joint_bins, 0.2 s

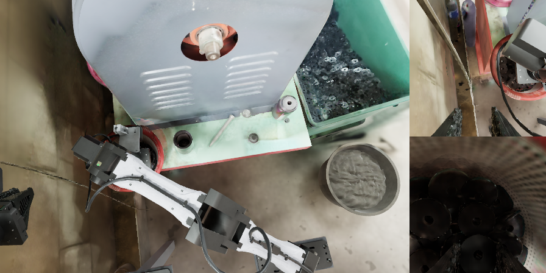R joints 52 147 135 -73 14 55, 342 164 38, 24 -8 -97, -7 -100 7, 30. L joints 39 73 89 -77 28 39, 258 330 306, 62 -10 -77, -15 -99 1, 26. Camera 185 -2 801, 25 -4 -97, -17 -99 0

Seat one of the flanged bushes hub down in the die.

128 129 129 128 128 128 70 128 128 128 128 128 128 69
